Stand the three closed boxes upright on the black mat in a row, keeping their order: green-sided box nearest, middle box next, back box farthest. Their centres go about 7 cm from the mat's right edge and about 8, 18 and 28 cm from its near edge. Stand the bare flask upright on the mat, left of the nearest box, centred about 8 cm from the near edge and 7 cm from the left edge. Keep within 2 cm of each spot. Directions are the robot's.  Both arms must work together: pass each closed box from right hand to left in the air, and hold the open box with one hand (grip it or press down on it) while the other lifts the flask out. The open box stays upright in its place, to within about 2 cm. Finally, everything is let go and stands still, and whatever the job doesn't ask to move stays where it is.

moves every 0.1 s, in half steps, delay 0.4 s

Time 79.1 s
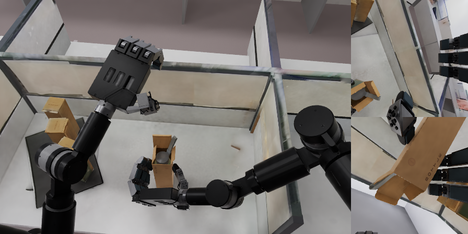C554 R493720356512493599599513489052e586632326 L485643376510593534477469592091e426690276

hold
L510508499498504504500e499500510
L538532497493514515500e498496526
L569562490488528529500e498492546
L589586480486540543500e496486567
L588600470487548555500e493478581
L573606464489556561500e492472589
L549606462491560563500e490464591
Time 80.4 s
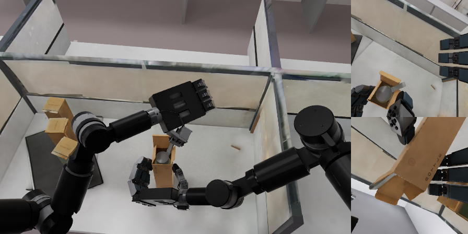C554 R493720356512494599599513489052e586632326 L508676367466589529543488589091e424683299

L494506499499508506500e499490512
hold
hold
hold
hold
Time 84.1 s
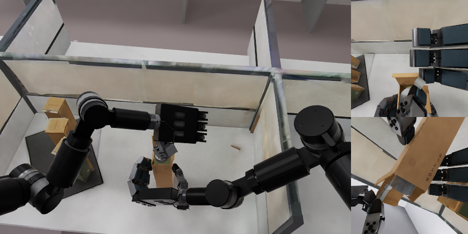C554 R493720355512494599599513489052e586632326 L498690364451578539570508571000e417676314

L467300467491508489500e526386566
L453294450493510491500e525370560
L440310439497510494500e518368549
L436340435500508498500e511378535
L443382445502506500500e506402522
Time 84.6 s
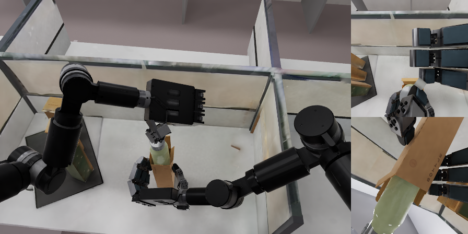C554 R492720355512494599599513489052e586632326 L495667362455582535571509570000e420666322

L463430465e501440510
L485474487e500476504
L498496498
L500500500
hold
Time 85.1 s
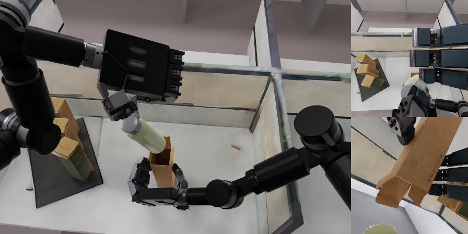C554 R493720355512494599599513489052e586632326 L480621347462586535576508564000e424635334

hold
hold
hold
hold
hold
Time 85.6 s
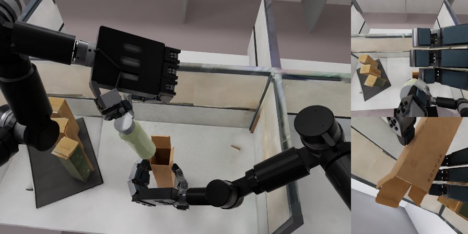C554 R493720355512494599599513489052e586632326 L479619345461585536577508564000e424632334

L496502502e496502502
L483510512502504504500e483504510
L466520523503508508500e466508519
L449528535505510510500e448510527
L431534542505512512500e432514530
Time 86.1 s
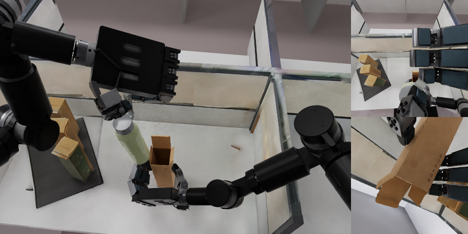C554 R493720355512494599599513489052e586632326 L479619345461585536577508564000e423632335

L416540545503514514500e416514531
L400542547503516512500e402514531
L386540546503518512500e390514528
L375536541503518510500e379510521
L368530534501518508500e373506513
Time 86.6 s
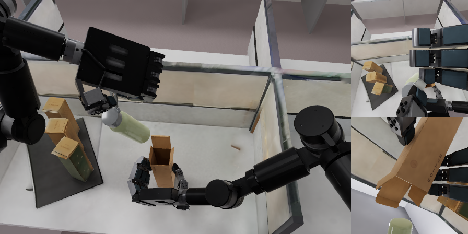C554 R493720355512494599599513489052e586632326 L467625354459581543581511557000e411634340

L364524526500520504500e368502501
L361516516500520500500e367500492
L360508506500516498500e368496481
L365500498499514494500e373490471
L373492489501514492500e380488462
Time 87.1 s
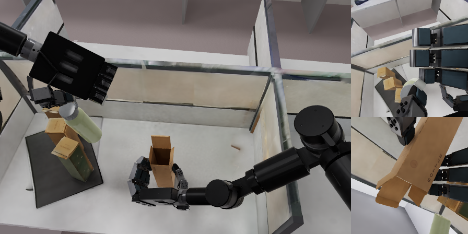C554 R493720355512494599599513489052e586632326 L439635364459576551588517545000e385637345

L382486482503512490500e390484457
L396480479503510488500e404484454
L408478476503508488500e418482453
L422476477505506490500e430484456
L440478479505504490500e447486462
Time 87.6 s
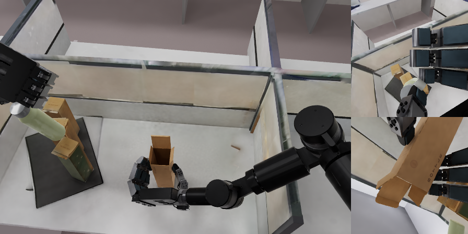C554 R493720355512494599599513489052e586632326 L404636365471576558594513530000e352635340

L458484484503502492500e461490471
L475490490e478494482
L490496495e491496493
hold
hold
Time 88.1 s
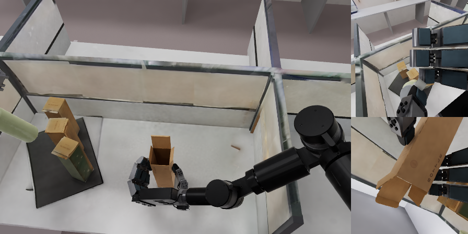C554 R493720355512494599599513489052e586632326 L381630359483576563597502523000e331631328

hold
hold
hold
L502506502e498502498
L507520507500502500500e493506493
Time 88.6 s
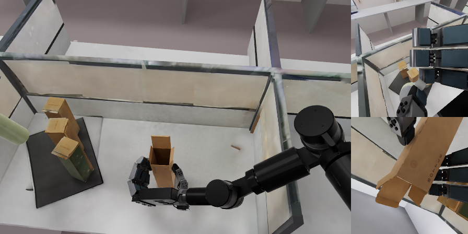C554 R493720355512494599599513489052e586632326 L379630358484576562597502523000e329631326

L511540511500504502500e484510483
L513562515498506504500e478512474
L515580515498506502500e471512466
L513596511496506502500e466512461
L508610503496506504500e466506457
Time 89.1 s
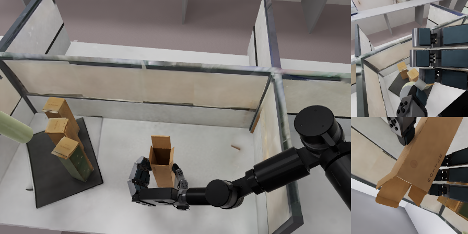C554 R493720355512494599599513489052e586632326 L379631359485576563597501522000e328631326

L504618498496506504500e466500455
L497622488494504505500e466492455
L488618481494502505500e468486455
L482610473494502505500e472482460
L477598472496502504500e477480466
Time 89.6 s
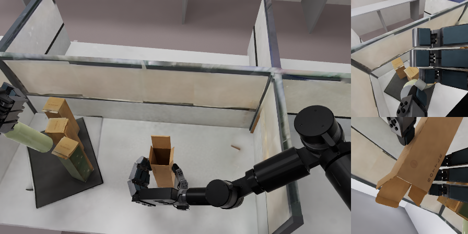C554 R493720355512494599599513489052e586632326 L383653362488576564599503516000e320634317

L477580472e481480472
L478560476496498504500e488482479
L487534485e493490489
L495512494e498496496
hold
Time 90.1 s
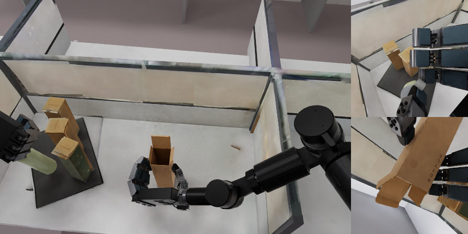C554 R493720355512494599599513489052e586632326 L380684357488577562599507512000e313631305

hold
hold
hold
hold
hold
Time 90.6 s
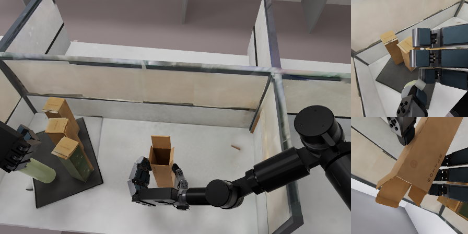C554 R493720355512494599599513489052e586632326 L377691354486578561599508512000e311628303

R502502500500500500517 L499508490
R502502502500500500517 L498514478
R504500502 L498516474
R504500502 L498514476
R504500502 L498512480
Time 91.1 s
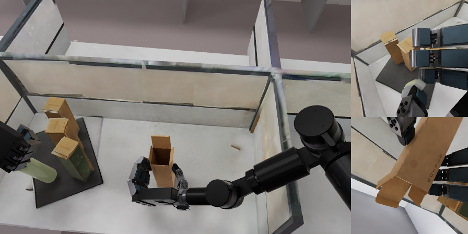C554 R493720356512494599599513489058e586632326 L378690354486577562599508512000e311628302

R506492497500500500525 L499516490
R507482493500500500525 L500520498
R505488484502500500508 L506512503
R502496476 L513504507
R500500472 L517502507
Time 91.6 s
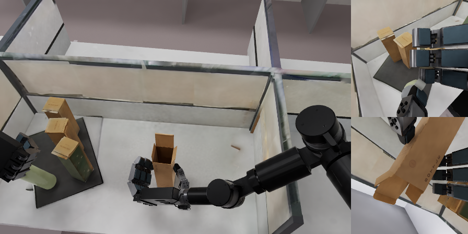C554 R494721356512494599599513489067e587632326 L377694349486577562599508512000e309624299

R498500476 L515502507
R500500480 L513502507
R500500480 L512502505
R499500488 L506502503
R499502490 L506502503
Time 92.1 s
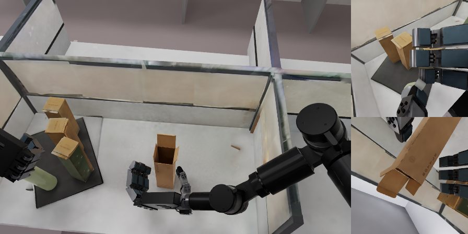C554 R495718351513493599598513488091e587630326 L380696350486577562599507512000e310626300

R501502488 L510502505
R499500486 L513502507
R499500488 L512502505
R499500490 L510502505
R501500492 L508500505
